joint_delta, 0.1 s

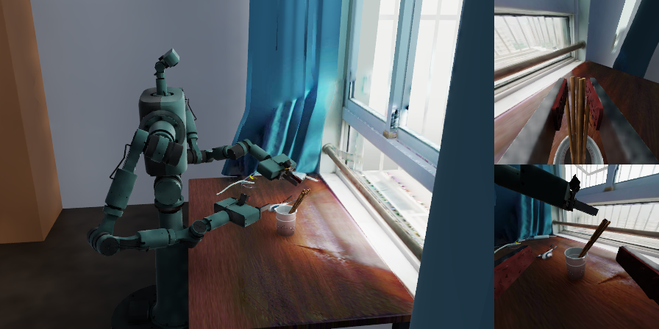R joints 65 -67 71 111 -43 15 -127, 331 -288 192, 79 61 -1, 61 -79 0, 86. L joints -104 -129 148 -71 23 42 -15, 497 -218 239, 59 -74 -32, -78 -62 0, 18. Camera 83 -1767 889, 13 93 -34, 99 -14 0

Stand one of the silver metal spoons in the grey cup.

L462483502482454617513499
